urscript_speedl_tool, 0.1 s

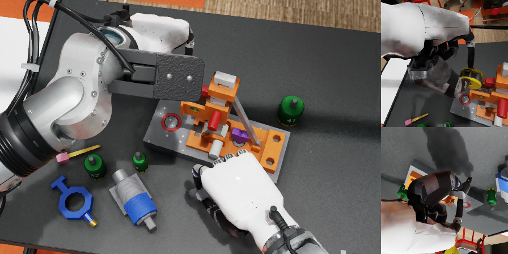R 16 670 191, -39 89 24, -42 -40 81, 16, tips 10 87 182, 0 119 180, -11 82 116, -28 85 117, -46 87 119. L -9 571 327, 30 95 -8, -31 2 -95, 21, tips 6 -83 183, -4 -122 179, -16 -84 118, -33 -83 117, -51 -87 118. Camera 765, 0 91 41, 100 0 0

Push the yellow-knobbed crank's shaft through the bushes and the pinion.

speedl(in_tool([0.007, 0.021, -0.006, 0.29, -0.33, -0.58]), a=5) # right
rq_move(255) # right
set_thumb([0.000, 0.000, 0.000]) # right
set_index([0.000, 0.000, 0.000]) # right
set_middle([0.000, 0.000, 0.000]) # right
set_ring([0.000, 0.000, 0.000]) # right
set_little([0.000, 0.000, 0.000]) # right
speedl(in_tool([0.000, 0.000, 0.000, 0.00, 0.00, 0.00]), a=5) # left
rq_move(255) # left
set_thumb([0.000, 0.000, 0.000]) # left
set_index([0.000, 0.000, 0.000]) # left
set_middle([0.000, 0.000, 0.000]) # left
set_ring([0.000, 0.000, 0.000]) # left
set_little([0.000, 0.000, 0.000]) # left
